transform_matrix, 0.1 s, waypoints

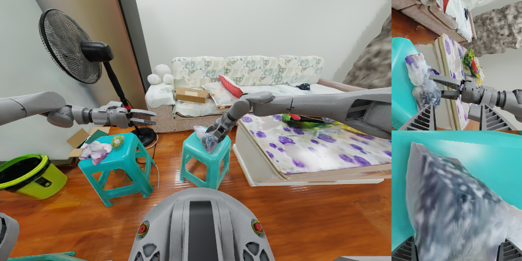R 601 -101 486, 37 27 -89, 48 76 43, 95. L 530 237 677, 27 -93 -24, -18 -29 94, 52. Base. Camera 41 21 982, 79 -1 -62, -1 -100 0
right matrix: -0.796 0.478 0.371 0.601 0.585 0.764 0.271 -0.101 -0.155 0.433 -0.888 0.486; gripper: 0.095
left matrix: 0.945 -0.176 0.275 0.530 0.216 -0.294 -0.931 0.237 0.244 0.939 -0.240 0.677; gripper: 0.052
base: 0.000 0.000 0.000

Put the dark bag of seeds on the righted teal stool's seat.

right matrix: -0.787 0.488 0.377 0.602 0.597 0.756 0.268 -0.102 -0.154 0.436 -0.887 0.482; gripper: 0.055
left matrix: 0.943 -0.187 0.277 0.530 0.216 -0.291 -0.932 0.237 0.255 0.938 -0.234 0.677; gripper: 0.054
